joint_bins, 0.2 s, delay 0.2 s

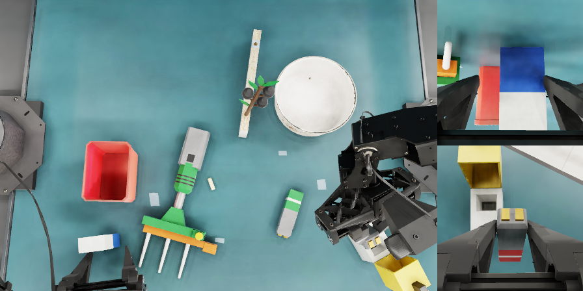R joints 11 -6 35 40 78 -122, -172 -236 154, -57 -28 -77, -46 89 1, 28. L joints -54 35 2 21 98 22, -220 215 47, 73 10 -67, -13 99 1, 63. Camera -158 7 791, 20 0 -98, 1 -100 0

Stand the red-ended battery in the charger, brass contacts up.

122 131 135 140 138 115 60 128 128 128 128 128 128 255
